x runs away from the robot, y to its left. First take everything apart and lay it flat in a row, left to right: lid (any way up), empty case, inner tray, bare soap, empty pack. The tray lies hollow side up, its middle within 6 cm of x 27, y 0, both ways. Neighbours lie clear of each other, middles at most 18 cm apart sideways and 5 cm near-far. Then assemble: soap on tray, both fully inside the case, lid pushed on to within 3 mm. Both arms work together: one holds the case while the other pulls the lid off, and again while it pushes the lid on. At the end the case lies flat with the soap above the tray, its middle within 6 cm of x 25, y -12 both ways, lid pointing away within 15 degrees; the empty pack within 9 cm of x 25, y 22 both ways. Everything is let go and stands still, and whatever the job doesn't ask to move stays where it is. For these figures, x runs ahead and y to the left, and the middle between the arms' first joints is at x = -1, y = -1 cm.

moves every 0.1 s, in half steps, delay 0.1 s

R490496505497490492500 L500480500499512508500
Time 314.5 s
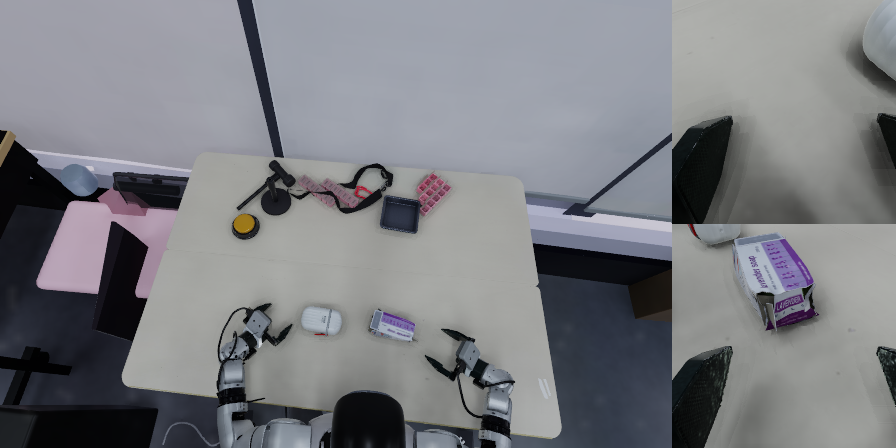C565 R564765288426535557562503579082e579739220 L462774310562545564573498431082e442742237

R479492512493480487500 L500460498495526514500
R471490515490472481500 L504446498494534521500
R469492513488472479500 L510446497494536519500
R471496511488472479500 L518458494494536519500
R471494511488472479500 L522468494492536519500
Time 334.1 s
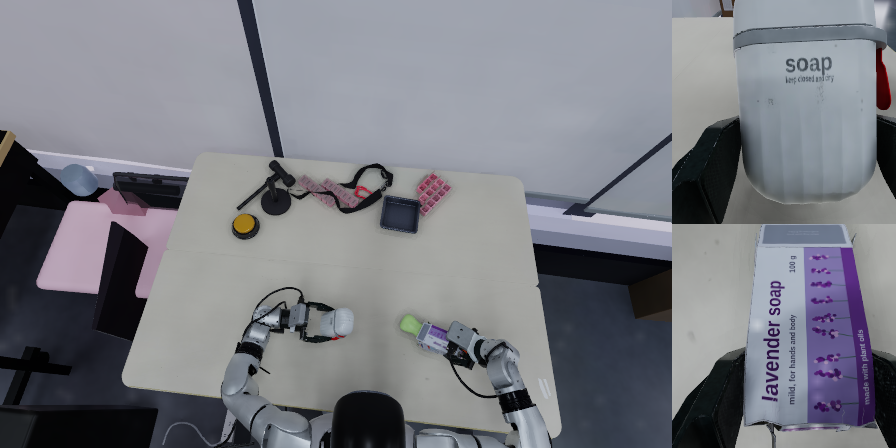C565 R573763286460589522552502585058e592714231 L499756299598514489490497401067e445734262

R506498501
R506496501
R506498501
R506498501
R506498501
R506498501
R506498501
R506498501
R504498502
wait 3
R525496486
R548494472
R553494481509506505490
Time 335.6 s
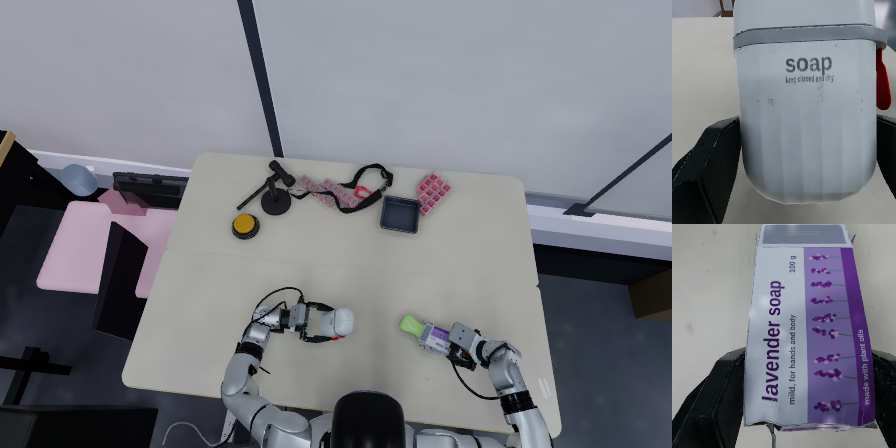C565 R576763284461590521553502585058e592714229 L499756299598514489490497401067e445734262

R542490502519512512490
R534496517524522520490
R530502519524528526490
R528504524525530528490
R528506520525530528490
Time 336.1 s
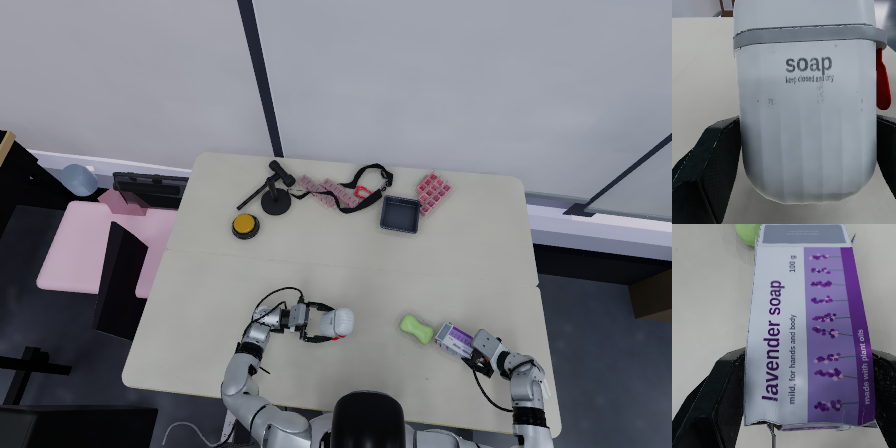C565 R586763284456582538564499577058e591717223 L499756299598514489490497401067e445734262

R528508520525530528490
R526506522527532528490
R520512518522524522490
R513516513516516517490
R507518509513510513490
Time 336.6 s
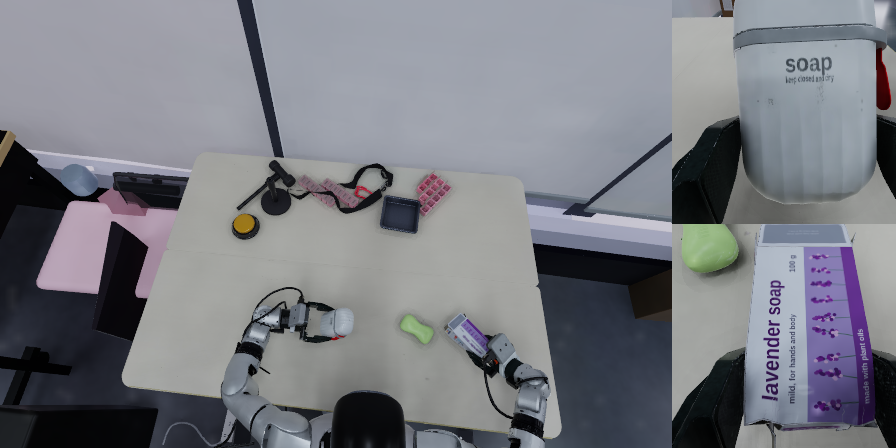C565 R592766288454564561580500560058e588726221 L499756299598514489490497401067e445734262

R502518502507506509490
R498518500505502506490
R496516500
R492520499
R492520499
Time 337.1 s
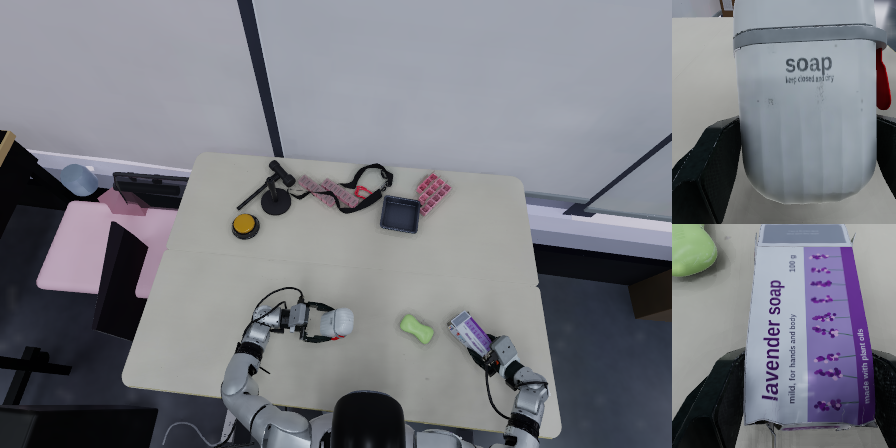C565 R593769289454560566582500557058e587729222 L499756299598514489490497401067e445734262

R492518499
R492512501
R492508499
R492504499500498504525
R492502499500498504525
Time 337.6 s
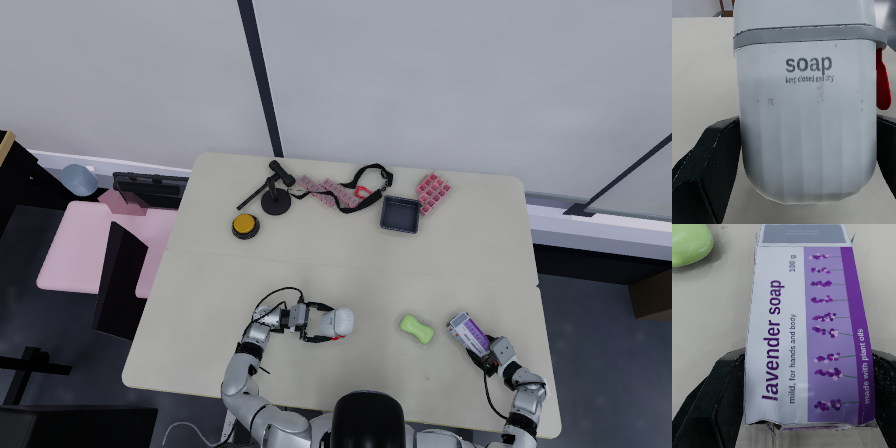C565 R593771289454560566582500557059e586730223 L499756299598514489490497401067e445734262

R492502501500498504521
R490502501
R492502501
R490502499
R492502499
